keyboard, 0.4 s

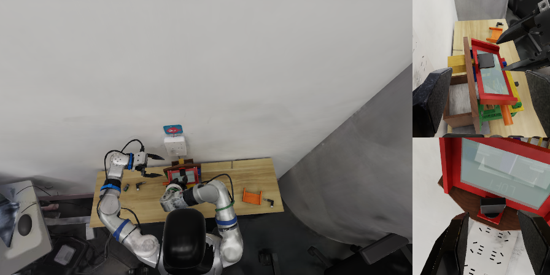R -92 949 254, 18 69 71, -91 39 -15, 41. L -175 891 282, 91 41 -1, -3 4 -100, 63. Camera 1205, 2 90 43, 100 -2 0

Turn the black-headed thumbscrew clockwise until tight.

R> d1 f3 w3
